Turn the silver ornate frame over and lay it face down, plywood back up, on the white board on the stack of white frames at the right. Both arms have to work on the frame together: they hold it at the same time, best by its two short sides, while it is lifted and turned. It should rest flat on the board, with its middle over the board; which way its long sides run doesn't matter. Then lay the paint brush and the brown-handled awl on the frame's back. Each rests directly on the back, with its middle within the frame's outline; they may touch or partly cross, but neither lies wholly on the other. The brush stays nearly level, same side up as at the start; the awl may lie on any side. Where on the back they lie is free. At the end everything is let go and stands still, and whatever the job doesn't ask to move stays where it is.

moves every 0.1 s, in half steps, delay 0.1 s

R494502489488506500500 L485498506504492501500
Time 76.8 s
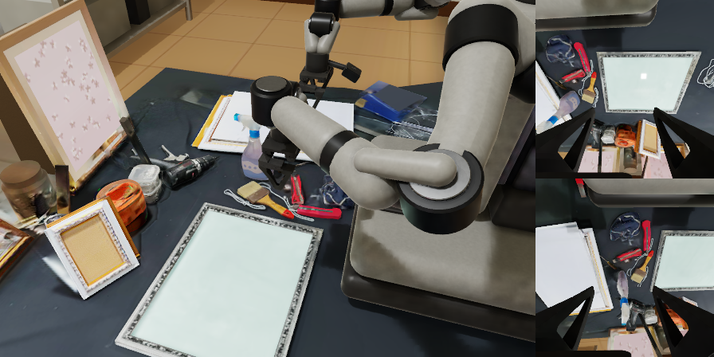C540 R528632483500600495470496405089e603575523 L505630408501600503468504405089e544573332

R487504480476512500500 L470494512508482501500
R473504466458526500500 L443488518516468500500e493484505
R466504455443532500500e503516496 L430486522520460499500e491482507
R463500452437536499500e503520496 L417480516520454501500
R462496458442536497500 L416474518522454501500
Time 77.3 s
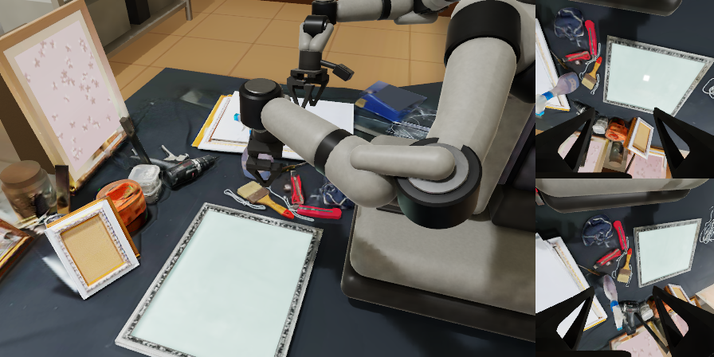C540 R521631476495593464454466418089e603578523 L495628411500599515491514401089e543572333

R462492460442538497500 L419478512524454500500
R460488460442538497500 L422482508527454496500
R459488465444540496500 L423486499527454494500
R456488467444542496500 L424490495527454494500
R454488473446542494500 L425492489527452494500
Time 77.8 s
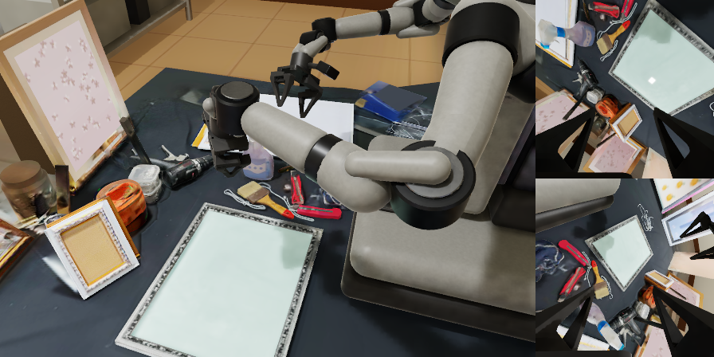C540 R510627466477566428432437463089e605586521 L473622412490594533530535411089e542574334

R455492477447544492500 L424492482527450492500
R454496481447546490500 L425496473528450490500
R456502483449546490500 L426500465528450490500
R457508479451546489500 L432508457530450488500
R456512483452546485500 L434514452530448486500
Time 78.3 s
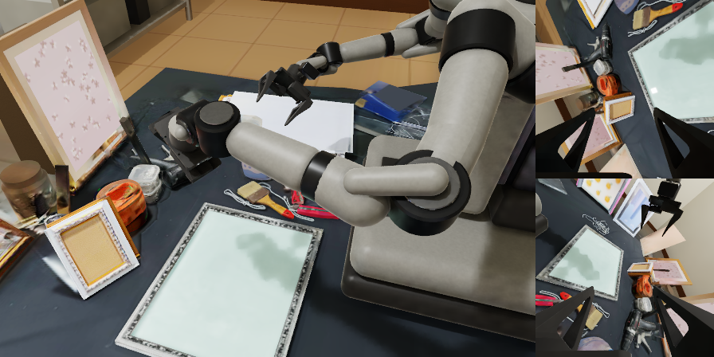C540 R498626463449534421425438523089e609597516 L453619406477584548565550443089e542578335

R458522486452548483500 L438524440529446484500
R462532484454548481500 L443528437529448484500
R464546482455548477500 L450540430529446482500
R464552486456548473500 L454550426531444480500
R466564487458546469500 L467564422530444478500
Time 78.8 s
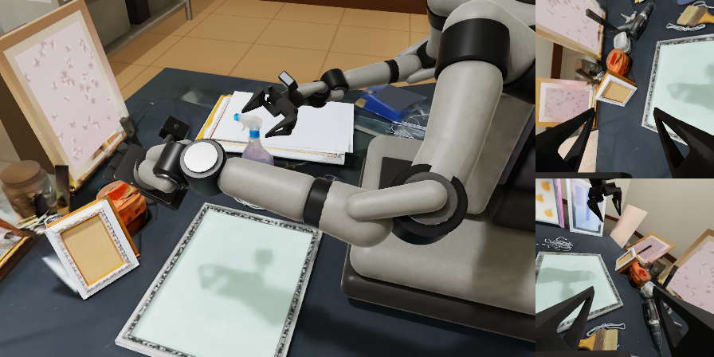C540 R487633461422518441438469572089e610610507 L437624389461575554587549494089e543584336

R468576487460546468500 L476574418530444476500
R472588484463546464500 L488586417530444474500
R475592478465544460500 L498596419528442472500
R478594474468538457500 L515610425529444470500
R480594473468536457500 L525616429529446468500
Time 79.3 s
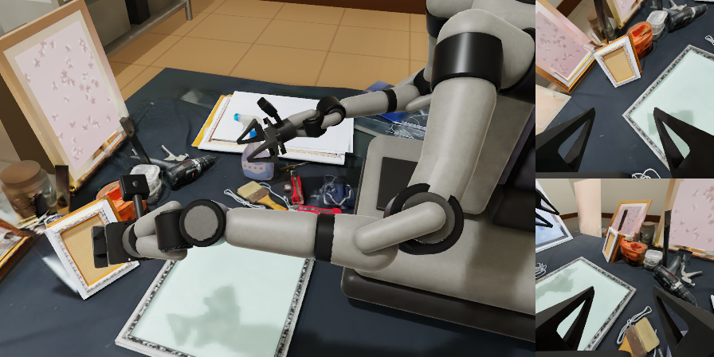C540 R479654459410531468470510595089e606622490 L432642368449571550584526548089e546593339

R484592469472532455500 L540626435527446466500
R489594464473530453500 L549628443528448464500
R490578470478524458500e454516418 L556620462525456465500
R490562470481518463500e455510422 L557610470523460469500
R493548469484514469500 L551588483518468474500
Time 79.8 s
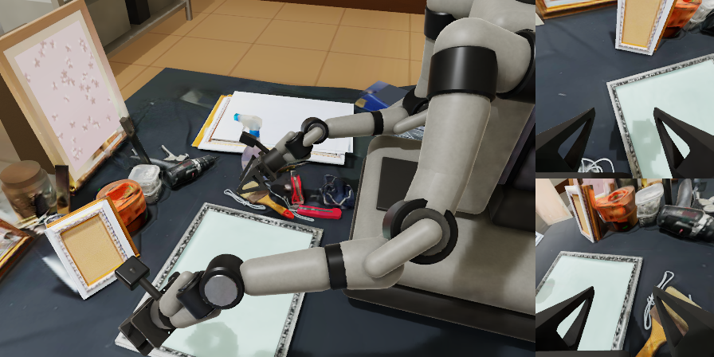C540 R477677452422560480503536593089e595627473 L442671352450575543557491582089e549602343

R496542471488510474500 L546574491515474478500
R497530481491506480500 L539556496513480484500
R496520487492504485500e475496462 L535548497510482485500
R494512487492504487500e478496458 L533544499510484485500
R495512481492504489500 L533542499510486487500
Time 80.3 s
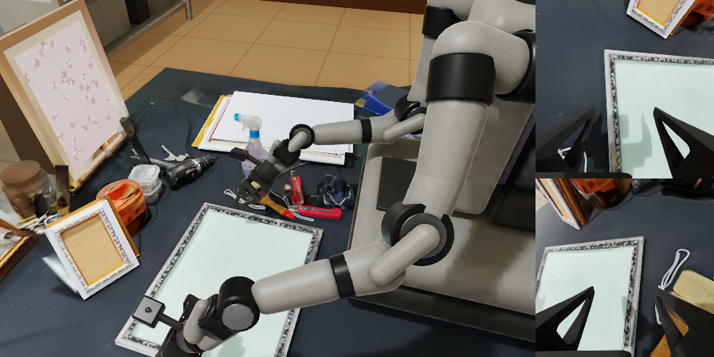C540 R476686448434572480518541590089e587627463 L451686350454579541537475589089e550607347

R503516482495500491500 L520524501505492493500
R503508492 L510510501
hold
hold
L502504500
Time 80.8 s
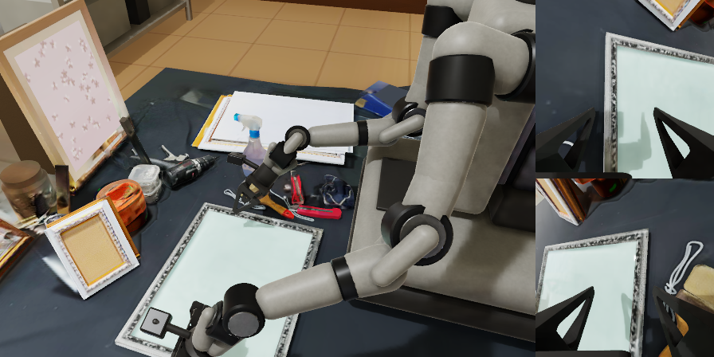C540 R477688445438575477520543588089e585626459 L455690349456580541532471590089e550608348

hold
hold
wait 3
R496504499 L498502502
R490506499 L495506503
R488506498 L495508505500498500500
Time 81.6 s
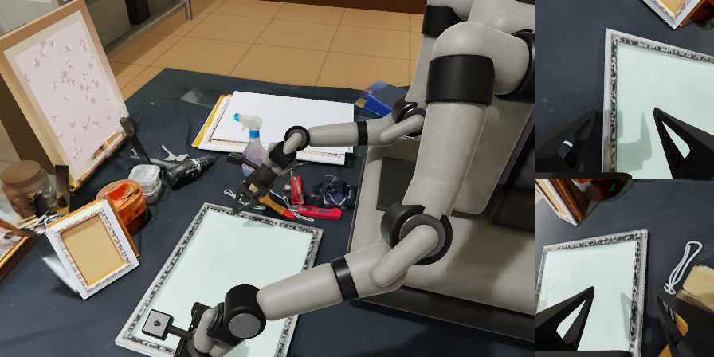C540 R477689445438576478520542588089e584626459 L456692349456580541530470591089e550608349

R486500500 L487498508
R488502500e493498479 L489500506
R492508499e496500475 L494506501
R497506491 L496506501
R504510486 L497506506
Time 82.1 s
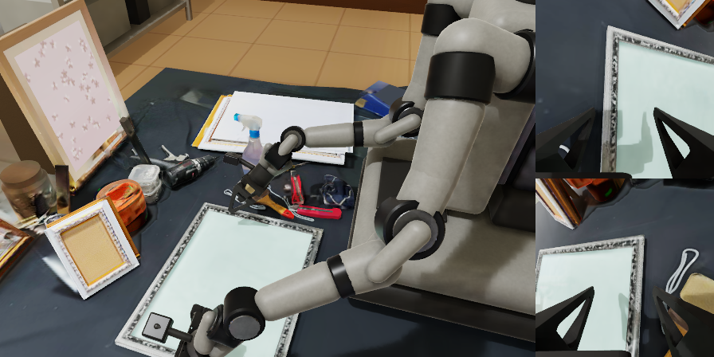C540 R474690447437575479521542589089e582625457 L455694350455580541529470591089e548608351

R503512492 L495502507
R501512492 L495504505
R497508493 L495504505
R497504495e497500481 L495502505
R496504497e499500482 L495500505
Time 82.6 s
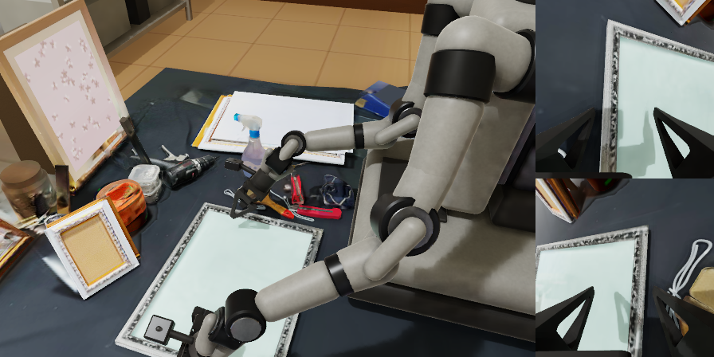C540 R475693445438576478520542589089e582625456 L455696350455580540528470591089e547607352

R497502495 L495500503
R501504494 L496502501
R503506496 L495500503
R502508498 L493498505
R502508498 L493498503
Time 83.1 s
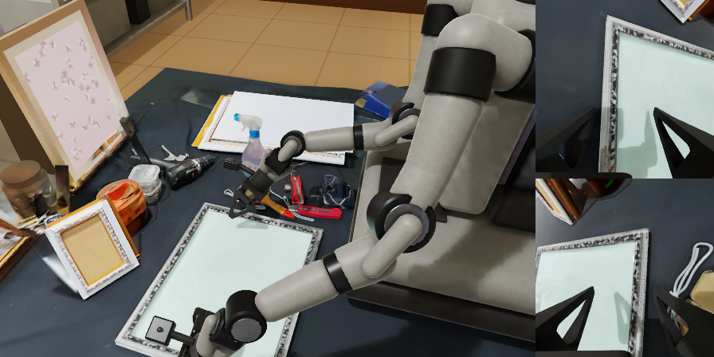C540 R474693445438575478520542588089e581624454 L455697350456580541529470591089e546607353

R500506500 L493498503
R496502499 L497500504
R498504500e498500486 L497500504
Re500500486 L497500504
R499498496 L497502504
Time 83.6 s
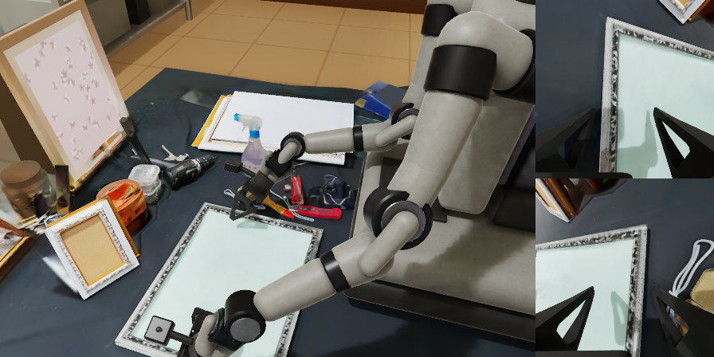C540 R474695446438576479520541589089e581624453 L455697350455580541529470591089e545606354

R499498494 L499502504
R500500500500500500500 L500500500
R500500500
hold
hold
